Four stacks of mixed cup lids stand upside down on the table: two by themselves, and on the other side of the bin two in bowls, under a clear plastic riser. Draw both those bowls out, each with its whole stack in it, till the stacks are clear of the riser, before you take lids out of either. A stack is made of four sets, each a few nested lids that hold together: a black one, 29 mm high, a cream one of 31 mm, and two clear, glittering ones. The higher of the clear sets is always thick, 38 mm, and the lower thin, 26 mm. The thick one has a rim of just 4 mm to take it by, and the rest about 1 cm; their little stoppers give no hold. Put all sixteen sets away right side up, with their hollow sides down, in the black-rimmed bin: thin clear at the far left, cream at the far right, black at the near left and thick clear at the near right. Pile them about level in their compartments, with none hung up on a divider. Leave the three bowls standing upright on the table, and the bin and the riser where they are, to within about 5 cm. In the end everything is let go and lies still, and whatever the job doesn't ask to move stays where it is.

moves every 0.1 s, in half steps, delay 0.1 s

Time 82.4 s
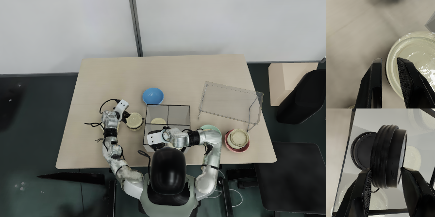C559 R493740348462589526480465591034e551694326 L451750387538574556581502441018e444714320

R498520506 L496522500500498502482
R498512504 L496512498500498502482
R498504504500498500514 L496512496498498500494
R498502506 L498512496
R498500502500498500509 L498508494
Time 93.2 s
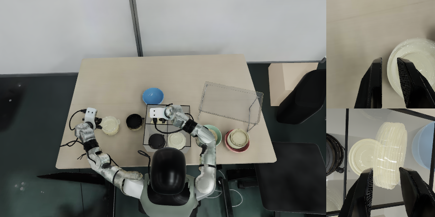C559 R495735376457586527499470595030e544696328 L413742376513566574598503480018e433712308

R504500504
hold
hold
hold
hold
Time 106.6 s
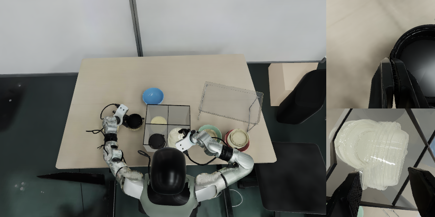C559 R522734347458583538452444568052e582701303 L450756386539569561582503443002e443720317

R507470484489504511500 L502452498508502494499
R495472486475506521500 L506446498515504487499
R485474491466510530500 L510436495523504481499
R482474497464512532500 L512428493525504481499
R476472501464512532500 L516418491527504481499
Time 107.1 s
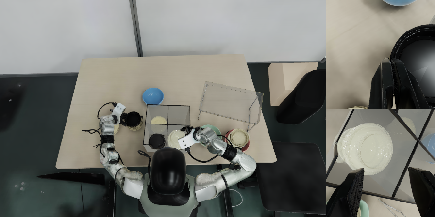C559 R523728346451582530462449577052e582700302 L450747385543562566582503443002e439720314

R474468507464514532500 L519412489527504481499
R472466509464514532500 L523410487525504481499
R470466510464514532500 L525410485525504481499
R469466512464514532500 L529414482525504481499
R469464514466514532500 L531416478527504483499
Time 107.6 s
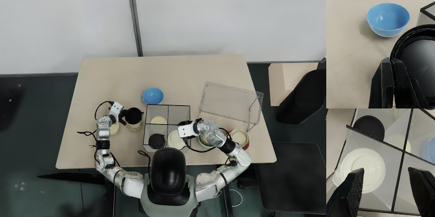C559 R518722349435574517482463591052e579701308 L453731382551544574581503442002e435720308

R469462514466514534500 L533418478527504483499
R467460514466512534500 L533420476527504483499
R467456514466512534500 L535426476527502483499
R467456514466512532500 L539432476525504483499
R471456512466512532500 L541436476525504483499
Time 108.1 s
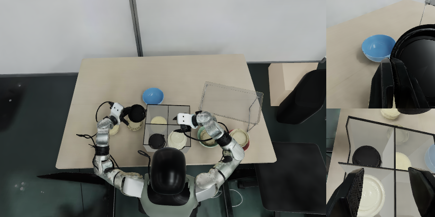C559 R512715354421560508499485599052e574703314 L460717378556524579580505441002e434723304

R471456512466512534500e471510526 L539442476525504483499
R472456509466512534500e473512521 L539450476525504483499
R474456509468512534500 L537452478525502485499
R480460509468512532500 L537458478525502485499
R478460505468510534500 L535462478525502485499
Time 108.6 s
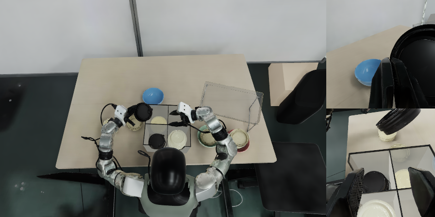C559 R507708359409542506512512599052e568705319 L469706374559503580580507440002e437729304

R478462503468508534505 L533468480525504485499
R478464501468508536505 L529470482525504487499
R482472499472508530500 L523478487523502489499
R486474495477506527500 L518486491520502491499
R488476493481504523500 L518494493516502491499
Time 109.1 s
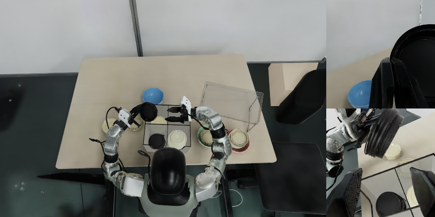C559 R504703362403522509517537591056e565709321 L475700370560482578580509440002e441735303

R487482491487500517500 L512498493510502493499
R485482489483502521500 L512498493514502493499
R485484491477504527500 L512498493520502491499
R487484487483502523500 L512500495516502493499
R491482486495498512500 L506502498508502498499
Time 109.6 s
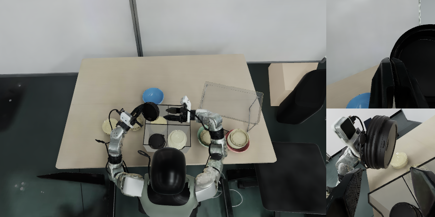C559 R502702362401509514516554583056e563714321 L477698370559469575580510441002e445739302

R493484486502494504500 L504504498
R491488484502492502500 L504504498
R491490484502494502500 L504504498
R491490486504494500500 L504506498
R491490486504494502500 L502504498
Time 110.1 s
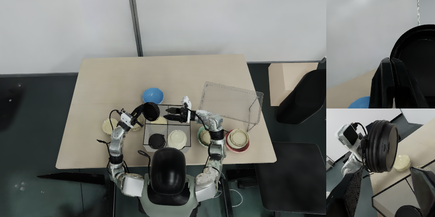C559 R502701362401506514515556581056e562715321 L477698370559468574580512441002e446740302

R496494492
R498496496
hold
hold
hold
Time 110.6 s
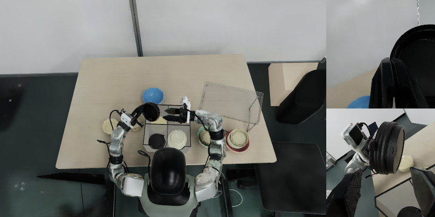C559 R501700361401505512513555582056e562715321 L477699369559468574580512441002e446740301

R472504505
R444508511502500498500
R448508511
R473510513
R491508511500504498492
R494504506500502498492
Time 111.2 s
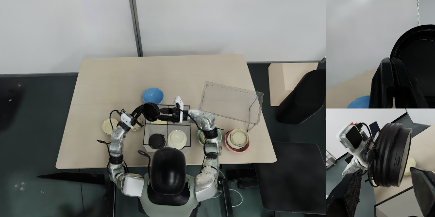C559 R493701361401505511512554583055e557715323 L477699369559468574580512441002e446740301

R498502506502502498460
R500502506502502498460
R500500502500500500464
R500500500500500500465
R500500500500500500466
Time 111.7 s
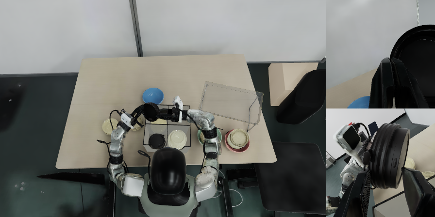C559 R493701362401506512513554583036e557715323 L477699369559467574580512441002e446740301

R500500500500502500466
L500500500500500500517
L500500500500500500517
L489494487500500500512
L478490471
R502504500509496487490 L477492473488498507500
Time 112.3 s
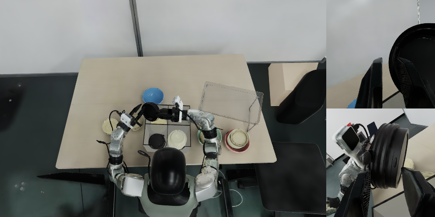C559 R493701362401506513514554583035e557715323 L476699368559468574580512441017e445739301

R504506500519492475490 L483496483479496511500
R508512504526492465490 L486510495471496516500
R512518503526494463490 L484522501469494516500
R514518499526494463490 L478532507469494516500
R516518495528494462490 L477540511469494516500
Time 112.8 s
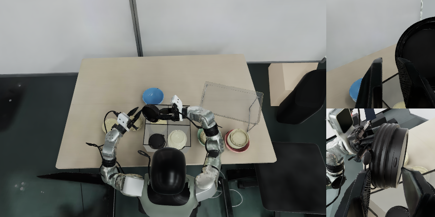C559 R494701361403522507515539591035e559708324 L473701366560488579580510441017e439734299

R516516491528494462490 L471550520469494516500
R516516491530494462490 L469558524467494516500
R515516489530494462490 L467568528467494516500
R517520489530494462490 L464572530467492518500
R515520489528494464490 L462576534469492518500
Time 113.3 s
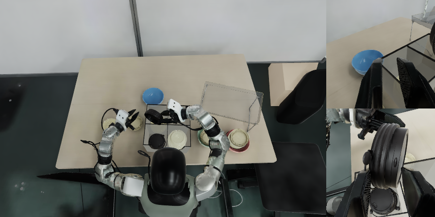C559 R496703357411545507515514598035e561700323 L468712370557515581581506442017e434728300

R513520489526496467490 L460576534471492518500
R512514495521498475490 L467556526479492513500
R512514497521500477490 L467554526481492515500
R510516497523498475490 L465558528479494515500
R510514499521500479490 L467552526483494513500
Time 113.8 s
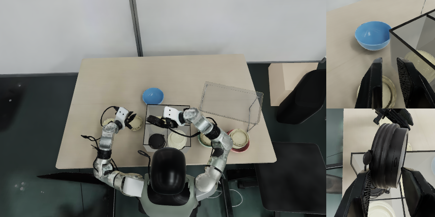C559 R497707352422562509509496600035e562696322 L462727375551537578583504444017e434725302

R508518500521498477490 L465556526481494513500
R508520500523498475490 L463560528479494515500
R506516502521500479490 L465550524483494515500
R504524502525500477490 L461556522479492517500
R500532502529498474490 L461562524477492517500
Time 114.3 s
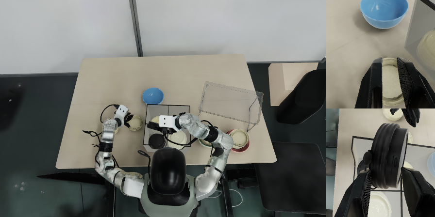C559 R497711349433573514500481598035e561693322 L457739380545554572584503445017e435722307

R500522504523498479490 L469544522483494513500
R496532504523498479490 L471548516479494515500
R494540508525498479490 L471542516479494515500
R494536506521498483490 L477534513483494513500
R499528514517500487490 L478526505485496511500
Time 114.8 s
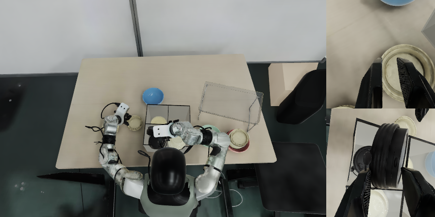C559 R495720345445581521489468594035e558692324 L453749385537568563585503448017e439719314

R501524516516502491490e494498502 L486514503490498509500
R499526516516502491490 L488508505492498508500
R499522512512500493490 L490504505494498506500
R497518510510500495490 L492500506494498506500
R499514512508500498490 L492500506496498504500
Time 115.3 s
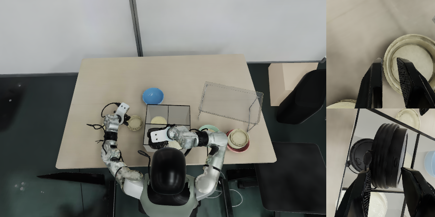C559 R495726345452583526483462591035e557693324 L451753385532575557586503448017e442717317

R497512514510502497490 L492500504496498504500
R499510516510502497490 L492500504496498504500
R499510516510502497490e496496500 L494498506498498504500
R501506518508504500490e500492498 L496498504
R501502512504504500490 L496494504
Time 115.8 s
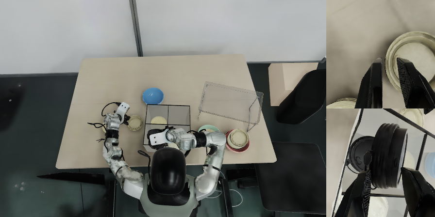C559 R494730345454584528479459589035e555694325 L450755385530578554586502449017e444716319

R501496514504506502490 L498492506
R501494514504506502490 L496492504
R501492514504504502490 L496492504
R501492514 L496492504
R501494512 L496494504
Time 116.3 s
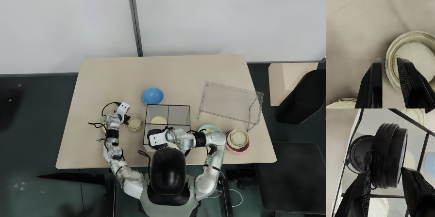C559 R494730346455584529480459589034e555693325 L450754385530578554586503449017e444716319

R501494512 L496496502
R500496506
R500498504
hold
hold
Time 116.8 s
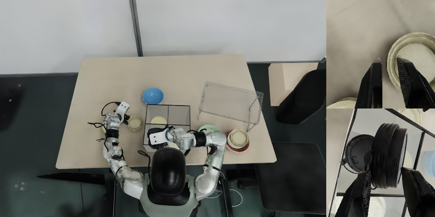C559 R495730347455584531481457588034e556693325 L450754386529578555586503449017e444716320

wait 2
R496530502 L500526502
R492558506498498500490 L498552502
R492560504 L500558502
R492542504 L500546500
R494520502 L500524500500500500483
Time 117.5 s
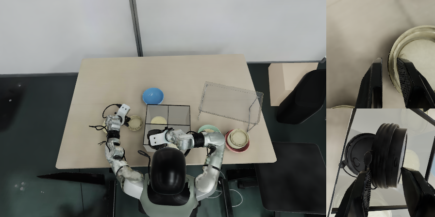C559 R494737348454584530481458589034e555697325 L450761386530578555586503449017e445718320

R496510500 L502514498498500500483
R496504502498498498514 L502512496496500500494
R496500502 L502512496
R496500502498498500508 L502508494
R498498498 L502504494
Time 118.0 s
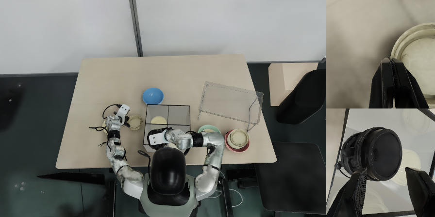C559 R493739349455584530480458589045e555698326 L450761387530577556586503449002e446718320

R506486492 L502486494
R515476487 L500470494
R511472485491508511500 L500446496510500495499
R503476486483516523500 L504430498522500491499
R496476492478522531500 L512414495529502484500
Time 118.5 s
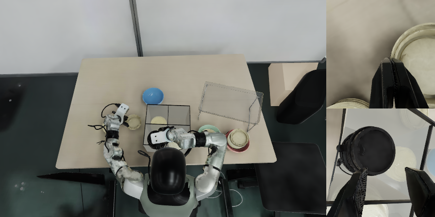C559 R495735349452582530485458590044e557697325 L448757385528577557586505450001e443717319

R496472496478522533500 L520404497531504482500
R494476494485512523500 L518426499523504485500
R494474498483512523500 L518426497523504485500
R494470500481514527500 L518422491523504483500
R496478500483512523500 L514432491521504487500
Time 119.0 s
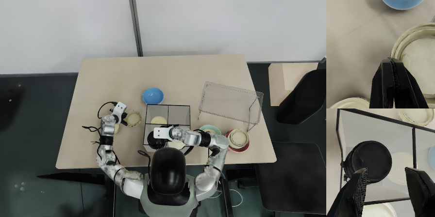C559 R495730350440575528505468595044e560702324 L450742384535564568586507449001e437718312

R496472500481512525500 L519428489523504485500
R494466504479512527500e512500495 L521422487525504485500
R496472502481510523500e510498495 L517432489521504487500
R494466502479508525500 L523426487523506485500
R490456503478508531500 L527424483523506483500
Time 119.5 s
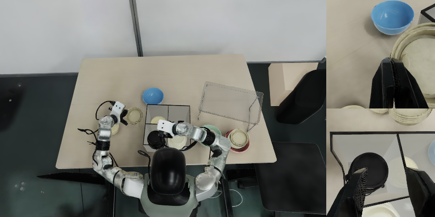C559 R495724352431567527520482596044e562704323 L454729381543550576585508447001e434718307

R496448508474512537500 L535414476529506482500
R501446510472512540500 L541412474531506480500
R503442510472508542506 L545416474531506480500
R507442512470506542506 L547422474531508480500
R511444509470504542507 L545432472529508480500
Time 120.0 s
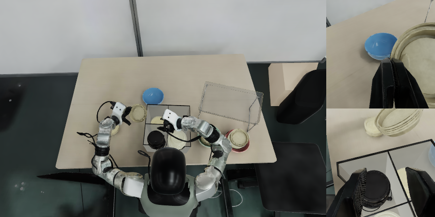C559 R496714357418551525532505595047e564705322 L462714377551528581583509445001e433721305

R515444509470502542500 L545440472529508480500
R516448507472498542506 L545448474529508480500
R518452507472496544505 L545452476529506482500
R514462503476496539506 L537462480527506485500
R508470498482494531500 L527472485521506487500
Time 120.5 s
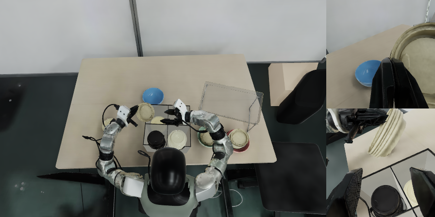C559 R500705361407530520530534589056e566707320 L472703372557504582581510443001e437728305

R504476494485494525500 L517482489515504489500
R502480492487492521500 L514484491514502491500
R497484490491492517500 L508490494510502495500
R493486488491492520500 L508492496512502493500
R491488488487490525500 L510494495514502491500
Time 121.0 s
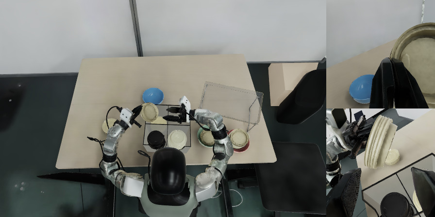C559 R502702362403518518524546585059e566709320 L476699370559491580580511442001e439732304

R489486489483490529500 L514496493515504489500
R491484490489490523500 L510496493514504493500
R493486488495492514500 L506498496508502498500
R493488488498494508500
R493492486498494504500 L502504500
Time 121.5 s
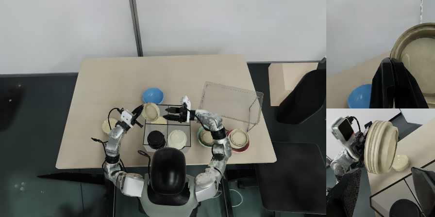C559 R502702363401508515517554582059e566711320 L477698369560482578580512441001e442735303

R493492486498494504500 L502504498
R493492486498494504500
R493494488500494502500
R496498492
R498500494
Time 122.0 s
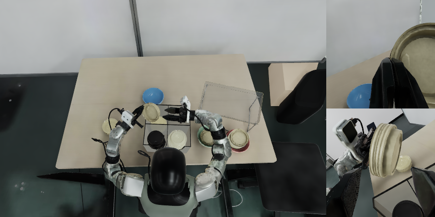C559 R501701361401506513514555582059e566712320 L478699369560482578580512441001e442735303

hold
hold
hold
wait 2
R478502503496500502500
R456506504494502504500 L500500500504498498500
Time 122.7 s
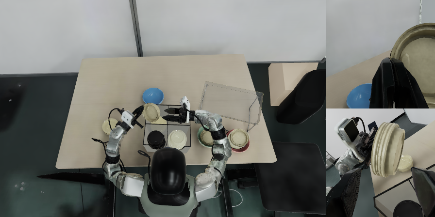C559 R500701361401506512513555582059e565712320 L478699369560482578580512441001e442735303

R458504504494502504500
R474500505
R490500505500502500491
R494498502500500502491
R498496504500502502460
